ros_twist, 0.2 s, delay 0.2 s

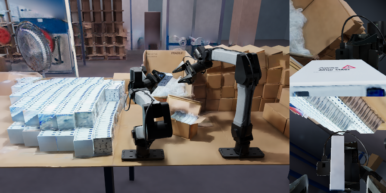R 279 40 311, -12 92 -37, -75 -33 -57, 67. L 233 143 303, 71 -70 2, -43 -42 80, 86. Camera -912 252 664, 93 -3 -37, -3 -100 0

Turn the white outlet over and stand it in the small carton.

right_twist: {linear: {x: -0.007, y: 0.039, z: -0.015}, angular: {x: 0.01, y: 0.04, z: -0.01}}
right_gripper: {position: 0.067}
left_twist: {linear: {x: 0.000, y: 0.006, z: -0.003}, angular: {x: 0.00, y: 0.00, z: 0.02}}
left_gripper: {position: 0.044}
